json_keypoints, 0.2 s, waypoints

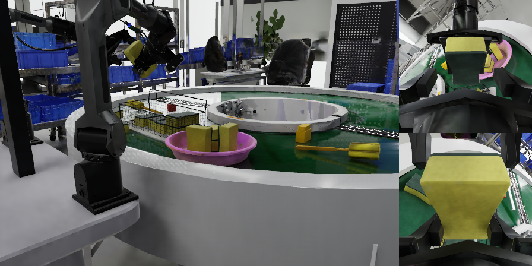R 325 8 259, 25 82 -52, 81 11 57, 50. L 289 63 299, 34 -89 -30, -81 -11 -58, 84. Camera -315 -960 327, 65 72 -25, 74 -67 0
{"right": {"points": [294.9, -90.6, 320.7, 296.5, 3.8, 238.8, 353.3, 11.5, 278.5]}, "left": {"points": [249.1, 170.6, 335.4, 247.3, 57.8, 269.3, 331.4, 69.1, 329.3]}}

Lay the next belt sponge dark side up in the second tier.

{"right": {"points": [295.1, -91.4, 321.0, 301.6, 3.8, 243.1, 346.8, 10.5, 274.8]}, "left": {"points": [257.0, 149.8, 330.1, 255.3, 36.8, 264.0, 339.7, 48.4, 324.6]}}
